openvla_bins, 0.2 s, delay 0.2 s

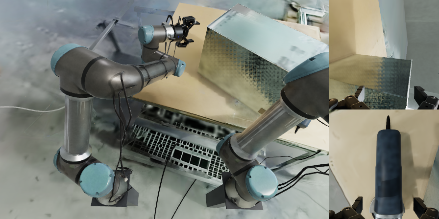R 812 -37 965, 16 32 93, -79 -53 32, 87. L 162 -403 955, 81 -26 52, 22 -69 -69, 88. Camera 933, 0 -51 -86

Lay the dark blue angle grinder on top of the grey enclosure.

129 130 134 128 128 128 255 128 128 128 128 128 128 255
